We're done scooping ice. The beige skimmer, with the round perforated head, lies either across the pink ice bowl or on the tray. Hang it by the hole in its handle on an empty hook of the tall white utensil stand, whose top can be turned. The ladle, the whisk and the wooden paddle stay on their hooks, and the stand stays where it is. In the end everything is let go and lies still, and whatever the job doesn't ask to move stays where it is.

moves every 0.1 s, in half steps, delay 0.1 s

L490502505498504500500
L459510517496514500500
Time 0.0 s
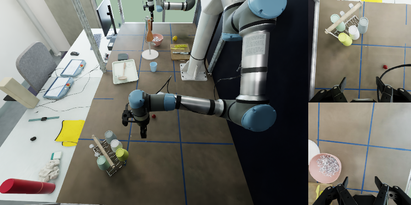C557 R491707715510600499492502600088 L484696323503600501498499600088

L415522543492528501500
L360538577486548503500
L305556624482566503500
L334548611484556503500
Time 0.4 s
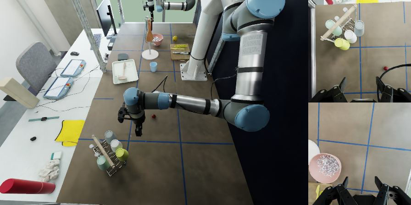C557 R491707715510600499492502600088 L475699327502600498508502600088

L304562660484570505500
L280578718483582507500
L322566688487568507500
L369550647490550505500
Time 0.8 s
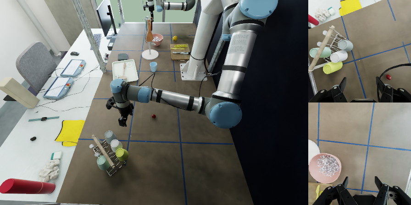C557 R491707715510600499492502600088 L451706345499600491536509593088

L355562702490560507500
L334580788491576511500
L359570756493568509500
L397552703494552506500
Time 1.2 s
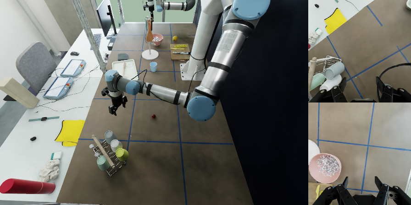C557 R491707715510600499492502600088 L432714369493599487559514580088

L396562765495562510500
L426548706497546508500
L414566812499564512500
L437552752499550510500
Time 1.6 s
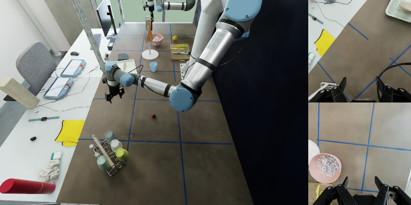C557 R491707715510600499492502600088 L419721398486598488576519563088

L442562840501564512500
L463546766501550510500
L477534700501538508500
L488538764503546510500
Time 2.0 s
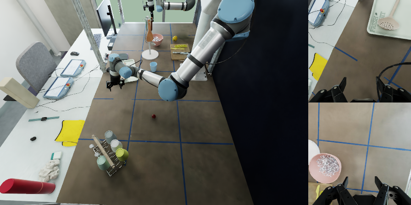C557 R491707715510600499492502600088 L412728432479597492587522543088

L496528705503536508500
L509534792507548511500
L510524732505538508500
L526524783507546510500
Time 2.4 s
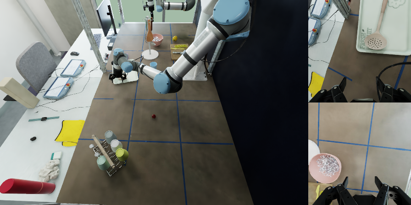C557 R491707715510600499492502600088 L411732460474597497593525528088

L525516715507534508500
L537514738507538510500
L544510729509536509500
L541508697507530508500
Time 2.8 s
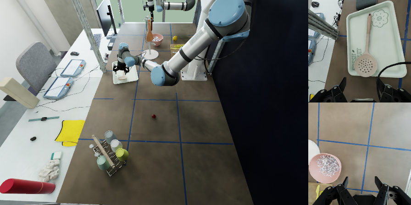C557 R491707715510600499492502600088 L413734486471596503595528515088

L533504644504522506500
L521502589504512504500
L512502549502506502500
L506500526
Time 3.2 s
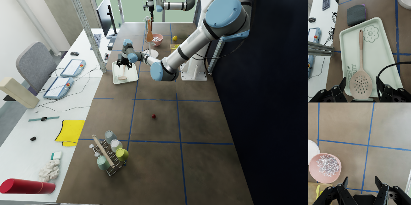C557 R491707715510600499492502600088 L418735508469595509595530505088

L503500514
L503500508
L502500506
hold
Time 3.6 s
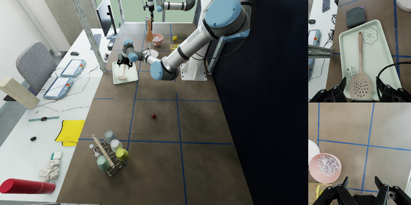C557 R491707715510600499492502600088 L418735510469595510595531504088

hold
hold
hold
hold
L496512498498500498478
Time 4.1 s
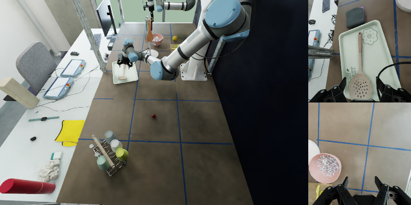C557 R491707715510600499492502600088 L418735511469595510595531504088

L492522501498500498478
L490534503498500498478
L488540505498500496490
L489544507498500496490
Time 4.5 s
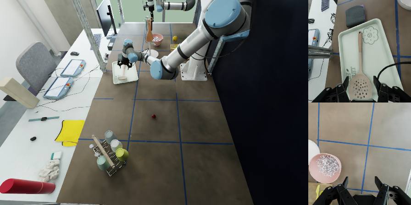C557 R491707715510600499492502600088 L418737511470595509595530504070

L489538507
L489540507498500496478
L488538505498500498478
L488538505498500498478
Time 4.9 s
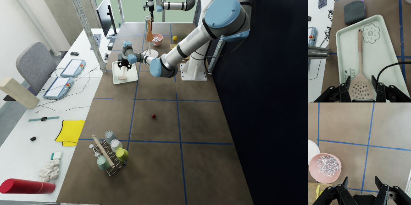C557 R491707715510600499492502600088 L416741511471595508596529504066

L490538505
L490536505498500498490
L490532505
L492530505498500498489
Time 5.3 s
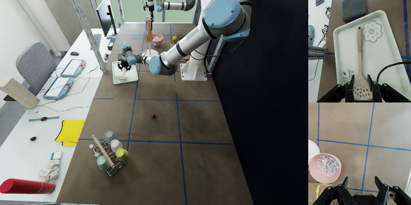C557 R491707715510600499492502600088 L415747512472596507596528504044

L492526503498500498489
L494524502500500498489
L494522502
L494520502
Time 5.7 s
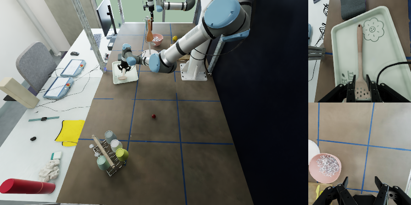C557 R491707715510600499492502600088 L414750512472596507596528504034

L496518502
L496516502
L496514502
L496512502
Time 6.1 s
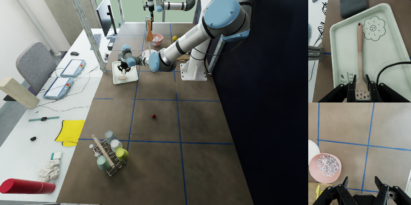C557 R491707715510600499492502600088 L413752512473596507596527504033

L498510502
L498508502
L498508502
L498508502
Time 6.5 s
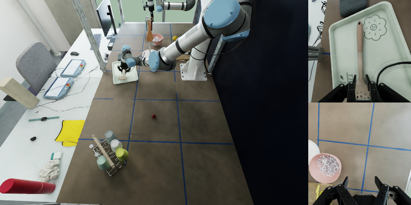C557 R491707715510600499492502600088 L413753512473596507596527504033

L498508502
L498508502
L498508502
L498508500
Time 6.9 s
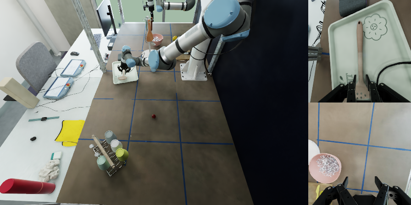C557 R491707715510600499492502600088 L413755513473596507596527504033

L498508500
L498508500
L498508502
L498506502
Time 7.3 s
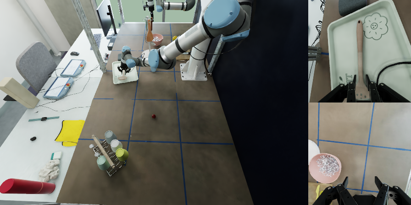C557 R491707715510600499492502600088 L412755513473596507596527504033

L498506502
L498506502
L498504500
hold
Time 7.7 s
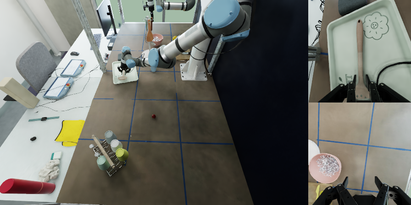C557 R491707715510600499492502600088 L412756513473596507596527504033

hold
hold
hold
L498500502500500500492
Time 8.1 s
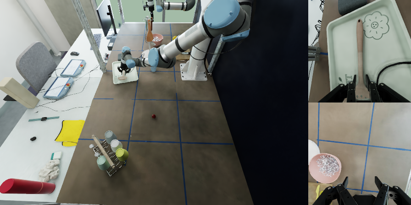C557 R491707715510600499492502600088 L412757513473596507596527504033

L498502502500500500492
L498502500500500500488
L498504500500500500488
L498502500500500500492
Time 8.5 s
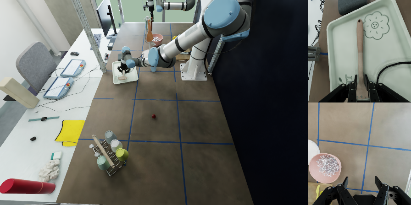C557 R491707715510600499492502600088 L412757513473596507596527504026

L498502500500500500494
hold
hold
hold
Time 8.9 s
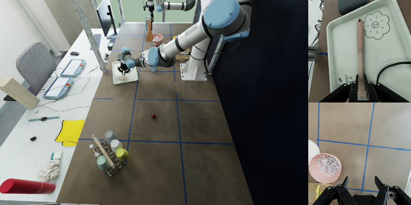C557 R491707715510600499492502600088 L412757513473596507596527504019

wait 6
L500502500
hold
hold
hold
hold
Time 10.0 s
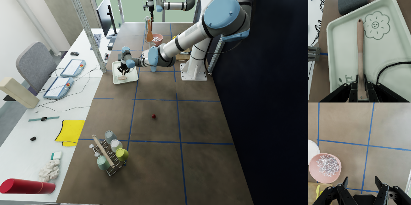C557 R491707715510600499492502600088 L411757513473596507596527504019

hold
hold
hold
hold
L500500498
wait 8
L500500498500500500481
L500500498500500500481
L500500498500500500481
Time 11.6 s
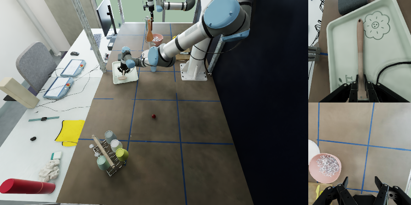C557 R491707715510600499492502600088 L411757513473596507596527504019

hold
L500500500498500500483
L500500500498500500483
L500500500500500500483
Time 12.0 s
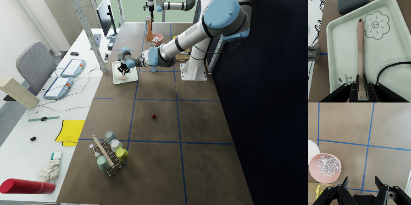C557 R491707715510600499492502600088 L412757513473596507596527504017

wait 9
L500500500
hold
L500498500
L500496500
hold
hold
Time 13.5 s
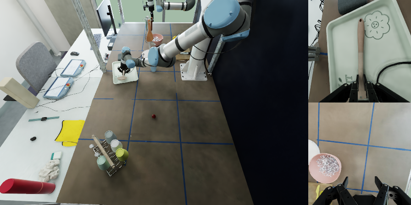C557 R491707715510600499492502600088 L412757513473596507596527504017

hold
hold
hold
hold
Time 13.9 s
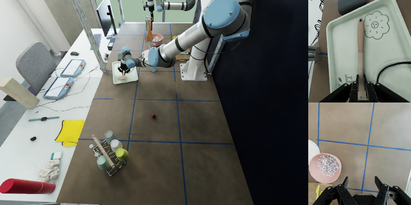C557 R491707715510600499492502600088 L412757513473596507596527504017

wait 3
R493494492500502500500 L502496500
R485486487502506502500 L502492500
R478480480502508502500 L502490500
R474476474502510502500 L502488498
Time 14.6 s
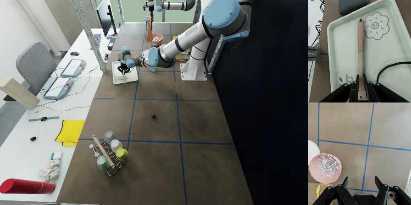C557 R491707715510600499493502600088 L412756513473596507596527504017

R472474472502510502500 L502488498
R472474470502510504500 L502484500
R472472470502510504500 L504482500
R472472470504510504500 L504480500
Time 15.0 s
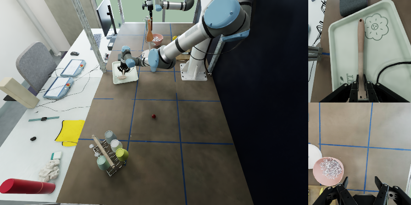C557 R488704711509600499497501600088 L412755513473596507596527504017

R472470470504512504500 L504478500
R471470468504512504500 L504478500
R471470468502512504500 L504478502
R471470468502512504500 L504478502
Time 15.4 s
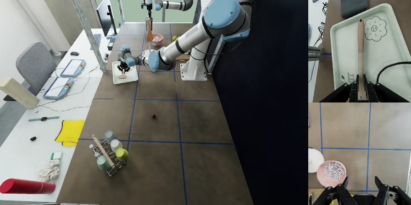C557 R484700708507600500502499600088 L412752513473596507596527504017

R476474472502510502500 L504480502
R460454451504518504500 L512454505508498503490
R444434430505526508500 L521426510518496505490
R433412407507534510500 L531404518529494508490
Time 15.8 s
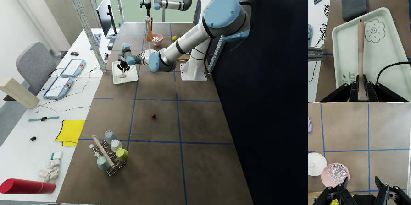C557 R481697705506600501506499600088 L413749513473596507596527504017

R425398391507538513500 L540388521535494509490
R427388381507542513500 L548384526539492511490
R430382377507544515500 L554382530543492513490
R449410406505534512500 L544410525533494509490
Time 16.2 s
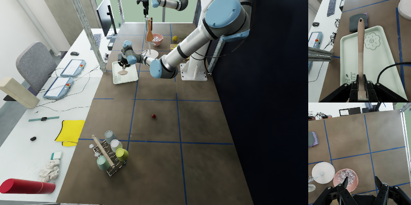C557 R473687694502600503521496598088 L416738515469593518595530510017

R454408403503534512500 L548412528535494509490
R458404399503536514500 L553410532535494511490
R461392389503540516500 L561404539539492511490
R462382379501544516500 L570400545541492513490
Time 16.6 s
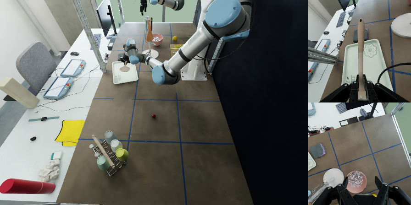C557 R466673680497600506538496592088 L422724519463587532593532518017

R468376374501546518500 L580400552543492511490
R474372370499548518500 L582400554543492513490
R484402401499538514500 L565424541533494509490
R490400400499538516500 L568426543531494510490
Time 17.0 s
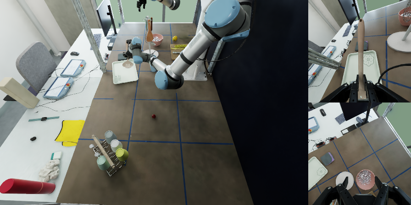C557 R462659665491599507555499584088 L431712525458578545590533527017

R496396398497540516500 L570426545531494510490
R499410412497534516500 L561438541527496508490
R502424426497530512500 L553448536523496506490
R503440442497522510500 L542460529518498505490
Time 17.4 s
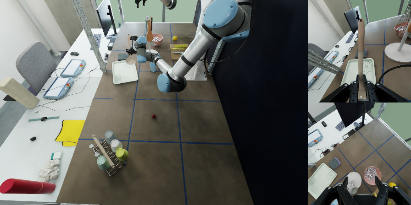C557 R461647653486599508567504574088 L438703529453570554588533534017

R504452454499518508500 L536470523514498503490
R505458459499516508500 L532474522512498503490
R505460461498516506500 L530476520512498503490
R505462463498514506500 L530478520512498503490
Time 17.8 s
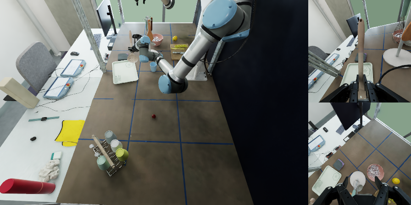C557 R461641647482598509573507568088 L442699532451566558587532537017

R503466468498512506500 L525480518510500501490
R505468467498512506500 L525482518510500501490
R505468467496514506500 L527482518508500501490
R507466467496514506500 L527480518510498501490
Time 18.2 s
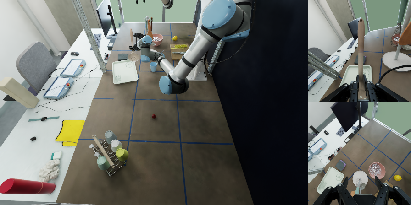C557 R462637643481598509577509563088 L445696534450562560587531539017

R509464467496514506500 L527480518510498503490
R509464467496514506500 L529478518510498503490
R509464467496514506500 L529478518510498503490
R509464465496514506500 L530478520510498503490
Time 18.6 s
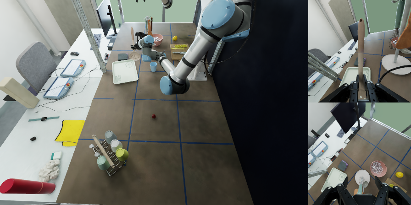C557 R463633639479597509580512559088 L448693536449559562586531541017

R508468469498514506500 L525482518508498501490
R510468469498514506500 L525484518508500501490
R512468469498514506500 L525484516508500501490
R512466469496514506500 L525484516508500501490
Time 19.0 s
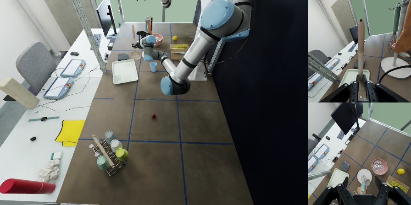C557 R464629636477597509583515553088 L450690538448557564585530543017

R512466469496514506500 L525484516508500501490
R512466471496514506500 L523484516508498501490
R512468473496512506500 L521486514508498501490
R512472475496512506500 L521488514506498502490
